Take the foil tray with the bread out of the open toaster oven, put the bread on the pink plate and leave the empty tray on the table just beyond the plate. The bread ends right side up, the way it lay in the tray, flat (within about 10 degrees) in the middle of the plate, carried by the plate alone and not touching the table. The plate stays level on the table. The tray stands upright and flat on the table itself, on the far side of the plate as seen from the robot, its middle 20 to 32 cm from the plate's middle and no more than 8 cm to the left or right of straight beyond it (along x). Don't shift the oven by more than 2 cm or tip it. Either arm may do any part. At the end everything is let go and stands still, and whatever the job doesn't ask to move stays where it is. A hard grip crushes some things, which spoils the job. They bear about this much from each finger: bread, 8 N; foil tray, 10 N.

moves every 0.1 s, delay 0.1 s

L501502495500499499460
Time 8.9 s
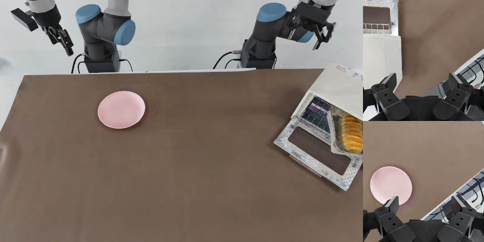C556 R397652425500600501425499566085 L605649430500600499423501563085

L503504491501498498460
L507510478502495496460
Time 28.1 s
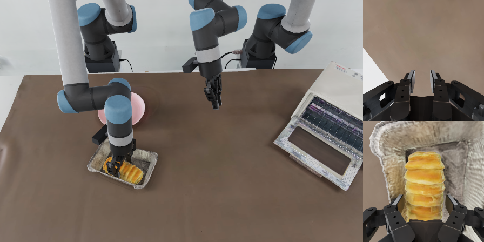C556 R447720343490597480543523588068 L531678385523586454537536585026

R499505500
R499503500500499500488
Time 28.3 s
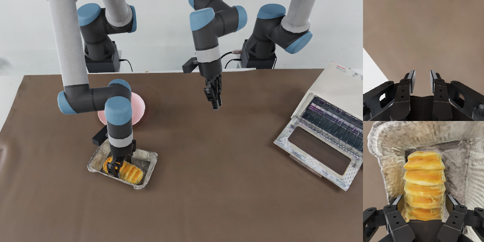C556 R447720343490597480543523588068 L531678385523586453537536585026

R499502500500499500488
R499502500500500500488
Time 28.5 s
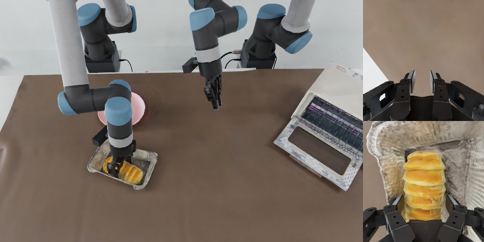C556 R447721343490597480542523588068 L531678385523586453537536585026

hold
hold
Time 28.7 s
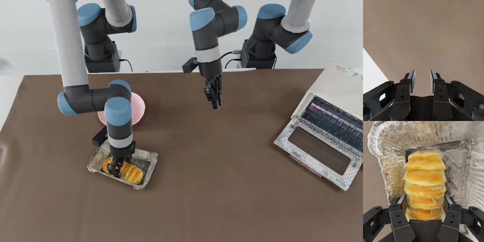C556 R447721343490597479542523588056 L531678385523586453537536585026

hold
R500496502
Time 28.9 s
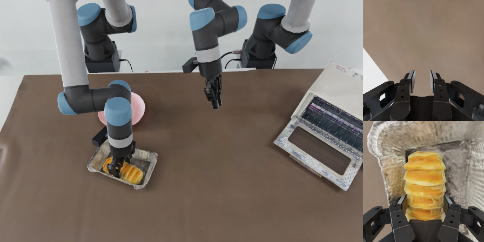C556 R447721343490597480542523588056 L531678385523586453537536585026

R501492503
R502480505
R503468507
R505458508
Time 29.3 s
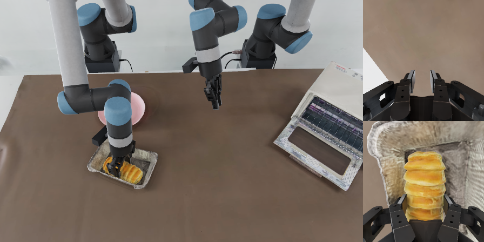C556 R447720344490597480543522588056 L531678385523586454537536585026

R506451509
R505456508
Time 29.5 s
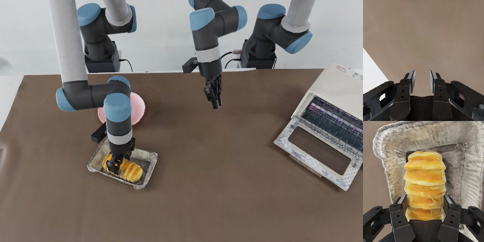C556 R447716345490598480543522588056 L531678385523586454537536585026

R505463506
R504471503
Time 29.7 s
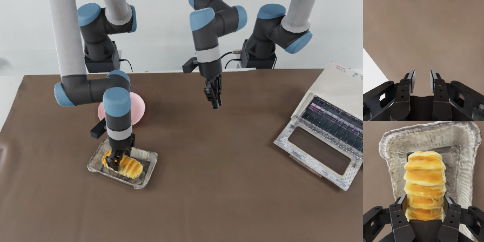C556 R447711346490598481543522588056 L531678385523586454537536585026

R503478501
R503484499
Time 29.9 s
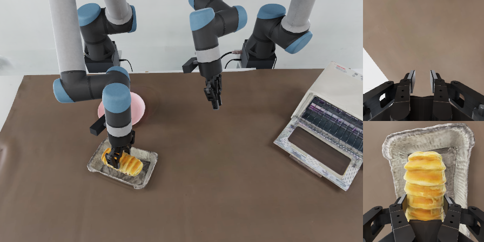C556 R448708347490598481543522588056 L531678385523586453537536585026

R502487499
R502490498
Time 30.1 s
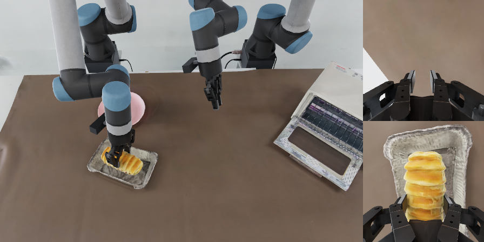C556 R448707347490598481543522588056 L531678385523586453537536585026

R502491498
R502491498
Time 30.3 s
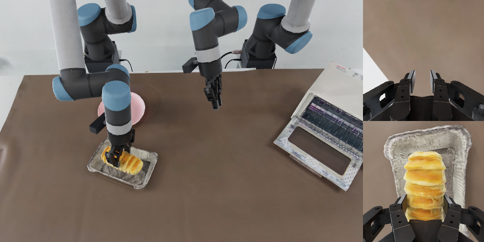C556 R448707347490598481543522588056 L531678385523586453537536585026

R502492498
R501494498
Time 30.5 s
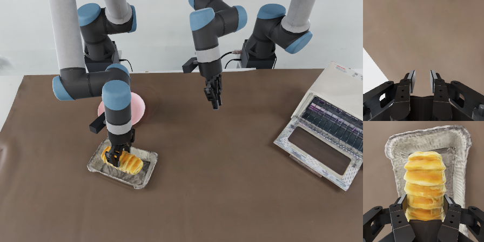C556 R448706347490598480543522588056 L531678385523586453537536585026

R501496499
hold
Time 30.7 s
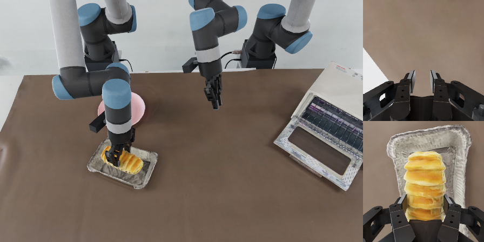C556 R448705347490597480543523588056 L531678385523586453537536585026

hold
hold
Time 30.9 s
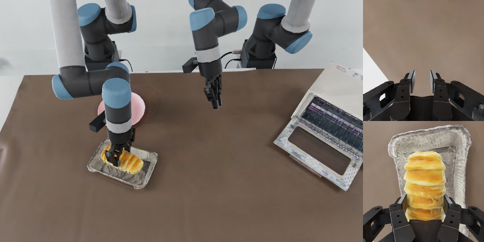C556 R448704346490597480543523588056 L531678385523586453537536585026

R499502500
R499502500
R499502500
R499502500
R499502500
R499502500
R500502500
R500502500
R500502501
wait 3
R499499506
R498496511
R495491527
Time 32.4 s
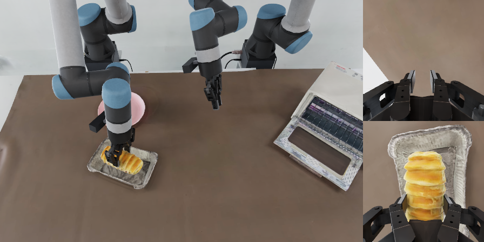C556 R448705347490597480543523588056 L531678385523586453537536585026

R493486541
R489485563
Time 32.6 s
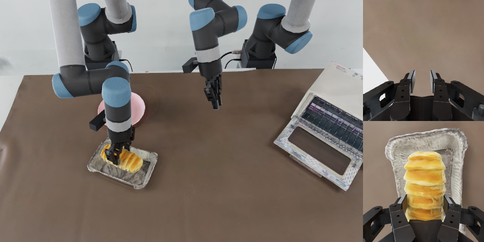C556 R448705349490597480543522588056 L531678385523586453537536585026

R486486580
R484489593
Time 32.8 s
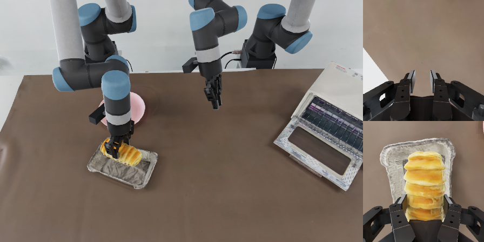C556 R446703358490598480543522588056 L531678385523586453537536585026

R482492601
R481494605
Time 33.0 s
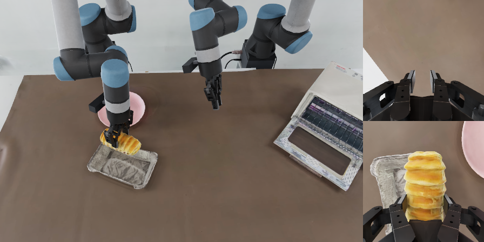C556 R445702366490598480543522588056 L531678385523586453537536585026

R481496607
R482503600
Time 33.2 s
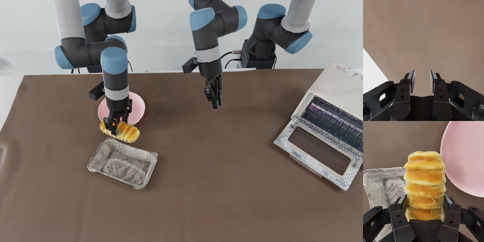C556 R442702379490598480543522588056 L531678385523586453537536585026

R483511593
R486521578
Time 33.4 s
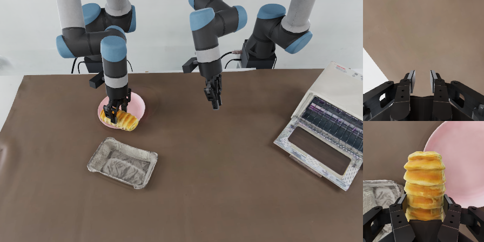C556 R440702391490598480543522588056 L531678385523586453537536585026

R489529565
R492528547
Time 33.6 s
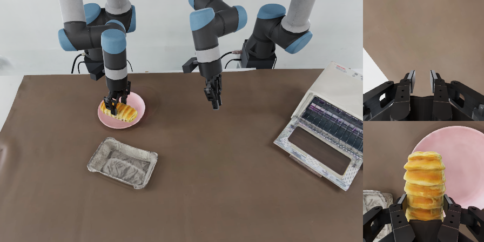C556 R438705403490598480543522588056 L531678385523586453537536585026

R494525533
R496518521
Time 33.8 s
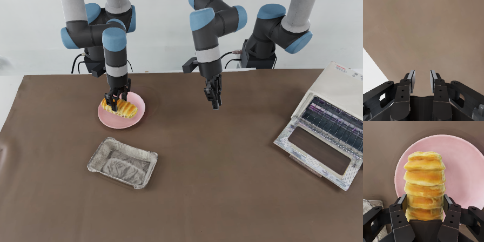C556 R437708408490598480543522588056 L531678385523586453537536585026

R498512513
R499507507
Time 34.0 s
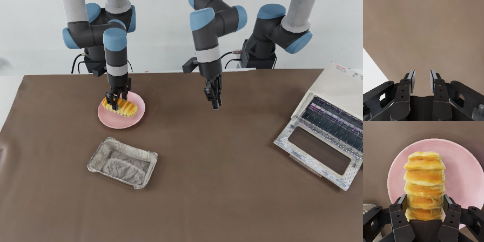C556 R437711411490597480543522588056 L531678385523586453537536585026

R500504504
R500501502
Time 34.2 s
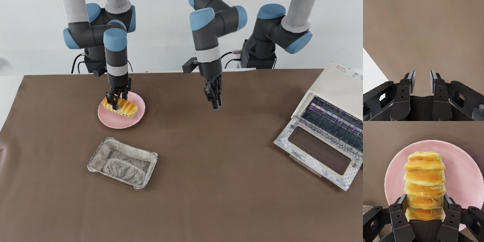C556 R437712412490597480543523588056 L531678385523586453537536585026

hold
hold
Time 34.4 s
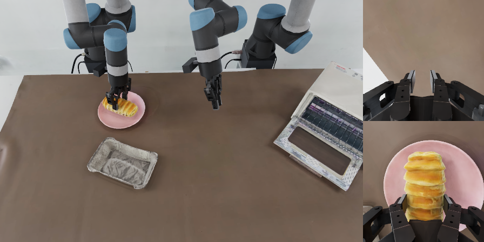C556 R436712412490597480543523588056 L531678385523586453537536585026

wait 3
R500502499
R500504499
R500510499
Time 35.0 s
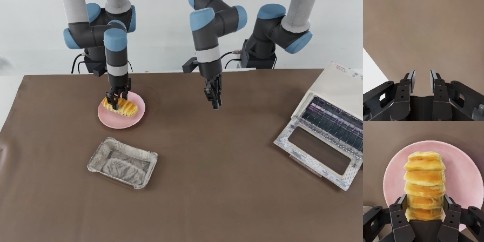C556 R436712412490597480543523588056 L531678385523586453537536585026

R501516499
R501519499
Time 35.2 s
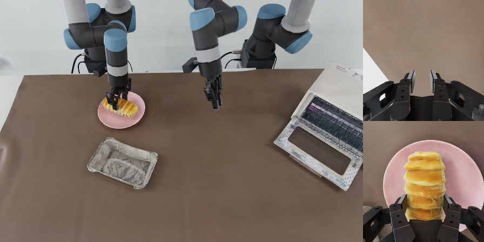C556 R436713412490597479543523588056 L531678385523586453537536585026

R501520499
R500518500
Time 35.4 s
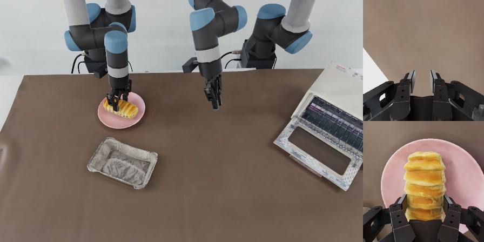C556 R437715412490597479543523588056 L531678385523586453537536585026

R500515500
R500511500
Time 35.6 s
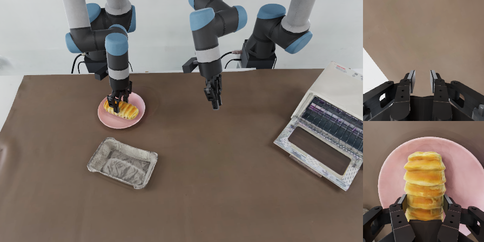C556 R437717412490597479543523588056 L531678385523586453537536585026

R500508500
R500505500501499499518
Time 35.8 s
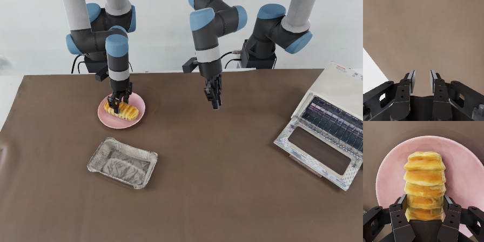C556 R437718412490597479543523588056 L531678385523586453537536585026

R500503501501499499518
R500502501501499499518
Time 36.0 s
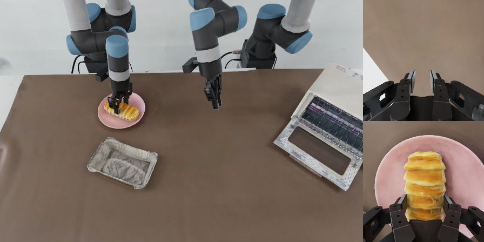C556 R437719412490597480542523588056 L531678385523586453537536585026

R499502500501500500517
hold
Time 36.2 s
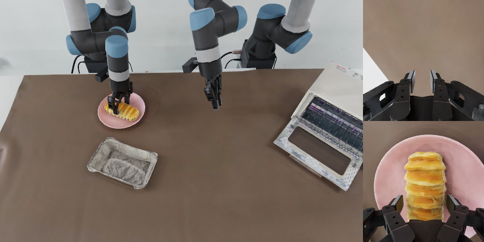C556 R437719412491598480542522588074 L531678385523586453537536585026

hold
hold
